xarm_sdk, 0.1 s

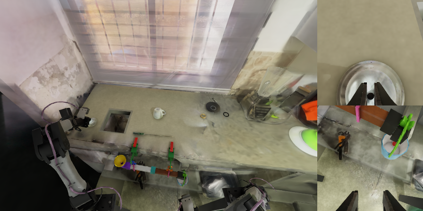R -18 -74 -56, 67 14 -73, 23 -97 3, 23. L 507 549 43, 69 -19 -70, -26 -96 0, 6. Camera -79 64 875, 64 -3 -77, -4 -100 0
right.set_servo_cartesian([-17.6, -73.8, -55.9, 177.7, -42.9, 14.8])
right.set_gripper_position(217)
left.set_servo_cartesian([506.8, 548.5, 43.3, -179.9, -45.3, -15.3])
left.set_gripper_position(58)

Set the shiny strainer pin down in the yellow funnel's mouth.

right.set_servo_cartesian([-7.8, -70.9, -48.9, 177.9, -42.5, 13.6])
right.set_gripper_position(221)
left.set_servo_cartesian([506.0, 547.7, 54.2, -180.6, -45.1, -14.8])
left.set_gripper_position(0)
